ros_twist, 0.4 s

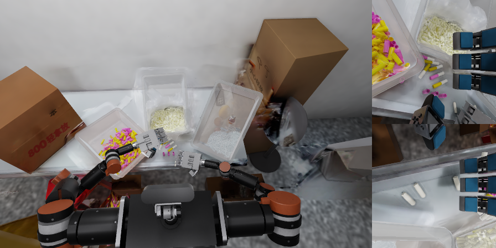R 398 -97 45, 31 -25 -92, -76 -65 -8, 41, tips -100 -63 138, -103 -117 138, -77 -134 135, -50 -148 131. L 477 106 205, 38 6 -92, 74 -62 26, 25, tips -99 68 134, -93 106 130, -66 119 127, -38 132 120. Camera -103 -37 1370, 53 -4 -84, -5 -100 1

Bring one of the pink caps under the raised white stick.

right_twist: {linear: {x: -0.001, y: 0.102, z: -0.007}, angular: {x: -0.32, y: -0.51, z: 0.61}}
right_gripper: {position: 0.019}
right_thumb: {thumb_x: 0.002, thumb_y: -0.018, thumb_z: -0.013}
right_index: {index_x: 0.033, index_y: 0.050, index_z: -0.030}
right_middle: {middle_x: 0.031, middle_y: 0.050, middle_z: -0.030}
right_ring: {ring_x: 0.028, ring_y: 0.050, ring_z: -0.033}
left_twist: {linear: {x: 0.000, y: 0.000, z: 0.000}, angular: {x: 0.00, y: 0.00, z: 0.00}}
left_gripper: {position: 0.028}
left_thumb: {thumb_x: 0.000, thumb_y: 0.000, thumb_z: 0.000}
left_index: {index_x: 0.000, index_y: 0.000, index_z: 0.000}
left_middle: {middle_x: 0.000, middle_y: 0.000, middle_z: 0.000}
left_ring: {ring_x: 0.000, ring_y: 0.000, ring_z: 0.000}
